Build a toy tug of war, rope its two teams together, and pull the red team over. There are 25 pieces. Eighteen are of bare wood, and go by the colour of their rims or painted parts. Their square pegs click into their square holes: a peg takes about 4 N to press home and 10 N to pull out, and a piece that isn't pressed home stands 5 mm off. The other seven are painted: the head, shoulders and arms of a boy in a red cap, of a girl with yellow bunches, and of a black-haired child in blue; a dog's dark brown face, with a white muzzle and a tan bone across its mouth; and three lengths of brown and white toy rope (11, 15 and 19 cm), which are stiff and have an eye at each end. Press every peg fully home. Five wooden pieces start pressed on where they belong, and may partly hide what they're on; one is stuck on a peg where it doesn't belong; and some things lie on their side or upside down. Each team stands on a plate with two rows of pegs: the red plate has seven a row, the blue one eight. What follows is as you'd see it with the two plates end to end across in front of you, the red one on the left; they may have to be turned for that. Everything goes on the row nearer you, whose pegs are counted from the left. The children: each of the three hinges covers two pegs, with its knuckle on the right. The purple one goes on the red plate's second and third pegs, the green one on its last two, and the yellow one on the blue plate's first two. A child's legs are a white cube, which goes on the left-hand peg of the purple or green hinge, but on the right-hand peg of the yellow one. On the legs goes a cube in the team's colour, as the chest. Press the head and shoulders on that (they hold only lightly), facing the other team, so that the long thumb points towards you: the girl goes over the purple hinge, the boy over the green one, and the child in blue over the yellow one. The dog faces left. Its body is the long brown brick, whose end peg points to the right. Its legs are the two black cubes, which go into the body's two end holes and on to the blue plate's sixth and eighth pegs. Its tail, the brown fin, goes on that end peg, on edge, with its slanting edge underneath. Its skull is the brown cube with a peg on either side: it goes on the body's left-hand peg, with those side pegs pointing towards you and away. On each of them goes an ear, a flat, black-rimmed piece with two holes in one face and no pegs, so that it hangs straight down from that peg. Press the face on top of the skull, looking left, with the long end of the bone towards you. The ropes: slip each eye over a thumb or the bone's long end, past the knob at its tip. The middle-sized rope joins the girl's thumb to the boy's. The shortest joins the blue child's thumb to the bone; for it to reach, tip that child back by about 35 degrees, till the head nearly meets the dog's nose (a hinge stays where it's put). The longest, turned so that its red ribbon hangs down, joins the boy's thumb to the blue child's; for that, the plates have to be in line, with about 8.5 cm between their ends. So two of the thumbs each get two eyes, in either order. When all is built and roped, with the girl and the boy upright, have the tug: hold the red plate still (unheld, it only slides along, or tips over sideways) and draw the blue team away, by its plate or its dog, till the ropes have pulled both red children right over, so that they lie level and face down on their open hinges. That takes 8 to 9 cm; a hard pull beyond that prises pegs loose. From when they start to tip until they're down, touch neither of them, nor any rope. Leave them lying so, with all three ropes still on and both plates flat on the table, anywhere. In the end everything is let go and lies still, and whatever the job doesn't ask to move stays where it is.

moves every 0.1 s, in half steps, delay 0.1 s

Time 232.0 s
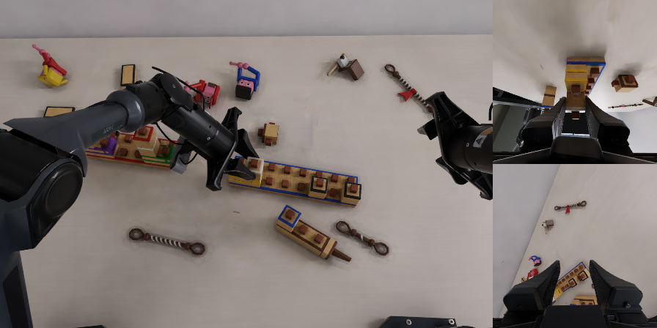C562 R574627328500580560557549434056 L501659331563576486521501598046

R500516544533452442500 L502496506
R471530533533432436500 L498478505497498497500
R447538525530418433500 L492462503495496498500
R411552499523404439500 L488446508497498497500
